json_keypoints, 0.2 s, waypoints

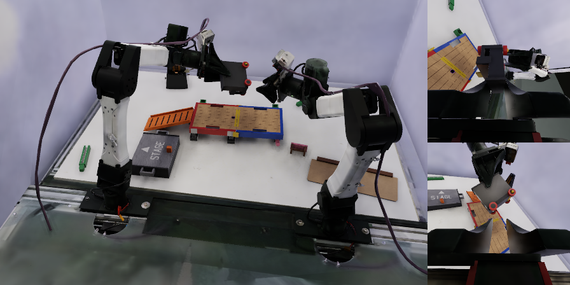R 353 -83 233, 50 86 -3, 82 -47 33, 33. L 381 38 244, 16 -97 -21, -39 -25 89, 29. Camera -714 -79 863, 77 11 -63, 14 -99 0
{"right": {"points": [292.5, -186.4, 236.5, 331.0, -70.4, 224.0, 374.5, -95.0, 241.5]}, "left": {"points": [362.0, 153.6, 268.5, 371.5, 31.6, 265.2, 390.4, 44.0, 221.9]}}

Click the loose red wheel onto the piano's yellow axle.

{"right": {"points": [289.1, -186.4, 255.7, 322.6, -68.4, 248.6, 366.0, -91.4, 268.9]}, "left": {"points": [387.0, 206.1, 261.7, 431.5, 98.2, 229.0, 432.0, 113.3, 198.1]}}
